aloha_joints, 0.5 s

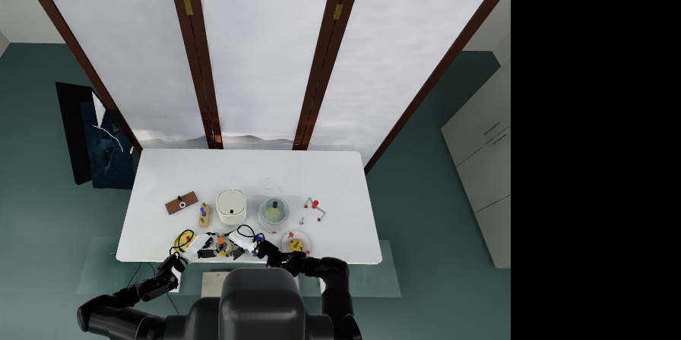R joints 50 -3 -1 73 -84 -22 -11, 325 112 40, -33 86 -39, 91 40 10, 67, tips -54 112 181, -53 194 194, -58 128 143, -77 133 132, -96 140 122. L joints -20 48 -23 -106 72 22 3, 324 116 91, 3 -94 -34, 100 3 2, 17, tips 38 118 198, 41 172 209, 43 126 150, 64 130 145, 85 133 139. Camera 22 -6 1269, 49 -1 -87, 0 -100 1
[-0.353, 0.835, -0.400, -1.846, 1.256, 0.390, 0.047, 0.18, 0.038, 0.118, 0.198, 0.041, 0.172, 0.209, 0.043, 0.126, 0.150, 0.064, 0.130, 0.145, 0.085, 0.133, 0.139, 0.880, -0.054, -0.022, 1.276, -1.470, -0.378, -0.187, 0.73, -0.054, 0.112, 0.181, -0.053, 0.194, 0.194, -0.058, 0.128, 0.143, -0.077, 0.133, 0.132, -0.096, 0.140, 0.122]

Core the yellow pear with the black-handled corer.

[-0.392, 0.934, -0.444, -1.993, 1.202, 0.363, 0.140, 0.00, 0.038, 0.118, 0.197, 0.041, 0.172, 0.209, 0.043, 0.126, 0.150, 0.064, 0.130, 0.145, 0.085, 0.133, 0.139, 0.881, -0.052, -0.022, 1.275, -1.470, -0.378, -0.188, 0.55, -0.054, 0.112, 0.181, -0.053, 0.194, 0.194, -0.058, 0.128, 0.143, -0.077, 0.133, 0.132, -0.096, 0.140, 0.122]
